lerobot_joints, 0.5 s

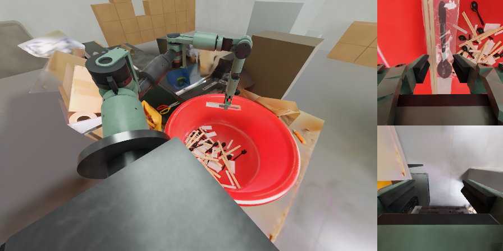R joints 148 -40 -93 -116 105 143 73, 395 -457 324, -1 0 -100, 2 -100 0, 75. L joints 0 44 -7 -89 -95 89 -9, 625 388 269, -1 2 -100, -75 -67 -1, 43. Torso joints 597. Base. Head 51 49. Camera 82 48 762, 39 53 -75, 79 -61 -2
{"right_j1.pos": 148.1, "right_j2.pos": -39.8, "right_j3.pos": -93.4, "right_j4.pos": -115.7, "right_j5.pos": 104.5, "right_j6.pos": 142.6, "right_j7.pos": 73.0, "right_grip.pos": 100, "left_j1.pos": 0.0, "left_j2.pos": 44.0, "left_j3.pos": -6.7, "left_j4.pos": -88.9, "left_j5.pos": -95.4, "left_j6.pos": 89.2, "left_j7.pos": -8.9, "left_grip.pos": 57, "t1.pos": 597.1, "forward.pos": 0.0, "left.pos": 0.0, "turn_left.pos": 0.0, "pan.pos": 51.5, "tilt.pos": 48.7}

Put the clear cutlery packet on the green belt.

{"right_j1.pos": 148.1, "right_j2.pos": -39.8, "right_j3.pos": -93.4, "right_j4.pos": -115.7, "right_j5.pos": 104.5, "right_j6.pos": 142.6, "right_j7.pos": 73.0, "right_grip.pos": 100, "left_j1.pos": 0.1, "left_j2.pos": 27.2, "left_j3.pos": -8.9, "left_j4.pos": -94.9, "left_j5.pos": -97.0, "left_j6.pos": 93.2, "left_j7.pos": -13.2, "left_grip.pos": 48, "t1.pos": 597.1, "forward.pos": 0.0, "left.pos": 0.0, "turn_left.pos": 0.0, "pan.pos": 51.3, "tilt.pos": 48.7}
